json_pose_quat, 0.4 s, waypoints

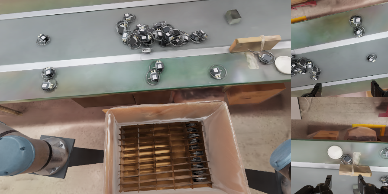R 409 -539 409, 41 0 -91, -18 98 -8, 51. L 377 567 477, 50 0 -87, 0 100 0, 88. Camera 50 52 737, 35 10 -93, 12 -99 -6
{"right": {"position": [0.409, -0.539, 0.409], "rotation": [0.211, -0.094, 0.973, -0.018], "gripper": 0.051}, "left": {"position": [0.377, 0.567, 0.477], "rotation": [0.259, -0.001, 0.966, 0.001], "gripper": 0.088}}

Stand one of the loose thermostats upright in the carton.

{"right": {"position": [0.492, -0.487, 0.257], "rotation": [0.106, -0.302, 0.947, -0.036], "gripper": 0.052}}
